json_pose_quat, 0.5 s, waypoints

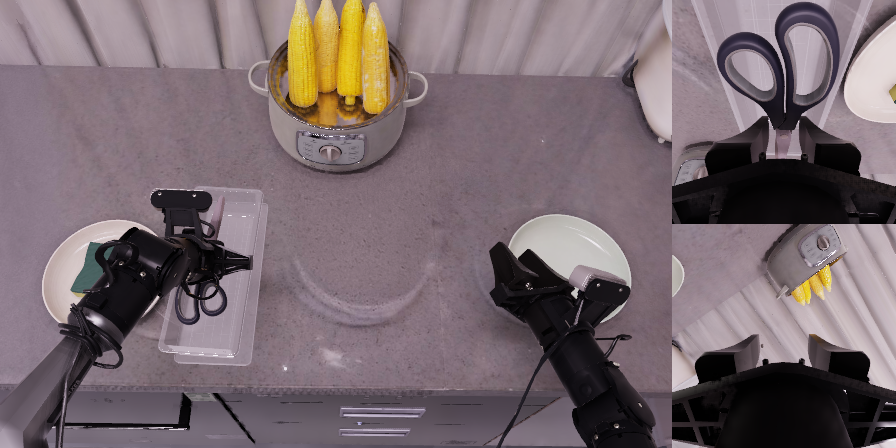R 337 -245 196, 94 27 -19, -12 81 57, 52. L 374 178 111, 45 -4 -89, 5 100 -1, 29. Camera 16 -8 856, 49 -1 -87, 0 -100 1
{"right": {"position": [0.337, -0.245, 0.196], "rotation": [0.572, 0.130, 0.760, 0.278], "gripper": 0.052}, "left": {"position": [0.374, 0.178, 0.111], "rotation": [0.231, 0.023, 0.973, -0.013], "gripper": 0.029}}

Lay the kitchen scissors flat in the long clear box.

{"right": {"rotation": [0.573, 0.129, 0.760, 0.278]}, "left": {"position": [0.376, 0.179, 0.098], "rotation": [0.225, 0.031, 0.974, -0.002], "gripper": 0.000}}
